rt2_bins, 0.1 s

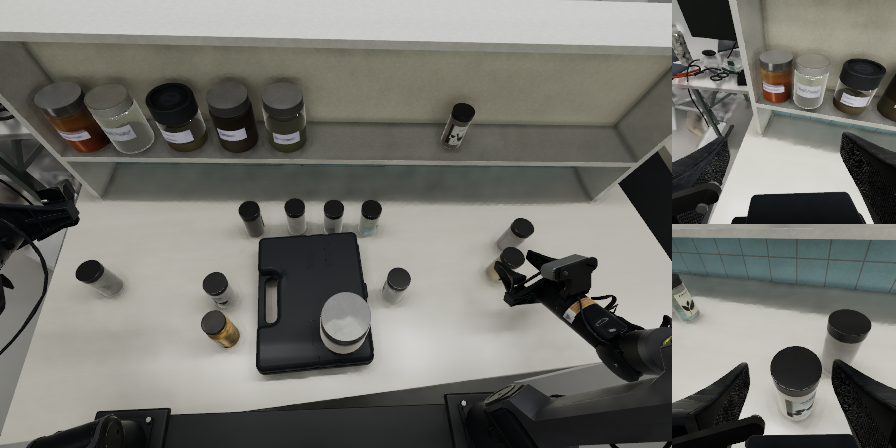R 274 -413 94, 86 27 -44, 29 -96 -2, 69. L 298 375 309, 88 22 -41, 25 -97 1, 96. Camera 14 -21 694, 51 -5 -86, -5 -100 3

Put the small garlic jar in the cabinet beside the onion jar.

0 131 129 124 128 129 129 76 128 128 128 128 128 128 8
